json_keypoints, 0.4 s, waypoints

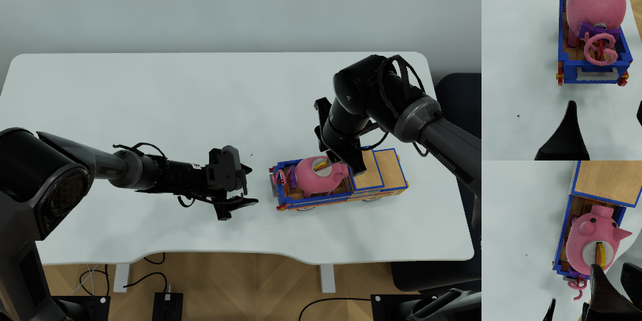R 285 -164 234, 1 -1 -100, -93 -37 0, 23. L 260 -16 126, 13 -81 -58, -99 -15 0, 62. Camera -3 6 854, 40 -1 -92, 0 -100 1
{"right": {"points": [284.3, -163.1, 353.7, 305.3, -156.6, 233.8, 265.5, -172.2, 233.7]}, "left": {"points": [244.2, 80.6, 194.8, 219.2, -22.6, 125.4, 300.2, -9.9, 125.7]}}

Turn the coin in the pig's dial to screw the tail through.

{"right": {"points": [283.8, -161.7, 356.2, 304.4, -154.4, 236.2, 263.9, -170.7, 236.2]}, "left": {"points": [244.3, 80.5, 194.8, 219.2, -22.7, 125.4, 300.5, -9.9, 125.8]}}
